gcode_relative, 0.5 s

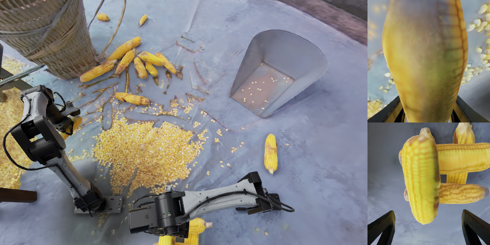R -98 29 193, -17 2 -98, -14 -99 0, 76. L 324 542 89, -14 1 -99, -46 -89 6, 49. Camera -114 -7 930, 50 -2 -87, -2 -100 1

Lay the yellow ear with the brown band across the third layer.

T1 G91 G1 X63.9 Y-30.2 Z-2.7 A-1.9 B-3.0 C-0.5 S97.7
T2 G91 G1 X-0.3 Y-72.0 Z12.2 A0.4 B-0.2 C1.6 S6.7
